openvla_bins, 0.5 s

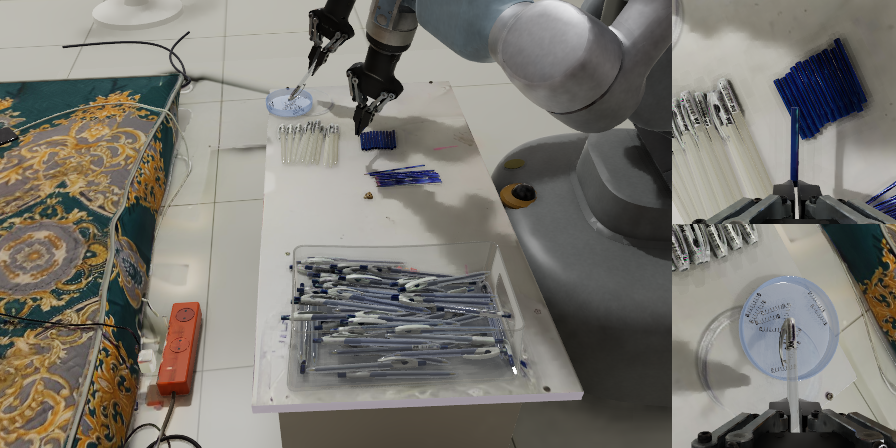R -47 -308 1257, -38 70 61, -82 -56 13, 8. L 39 -159 1074, -22 67 71, 87 47 -18, 4. Camera 609, -1 -78 -63

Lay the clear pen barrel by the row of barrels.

138 113 131 128 128 128 5 141 125 145 148 91 92 0
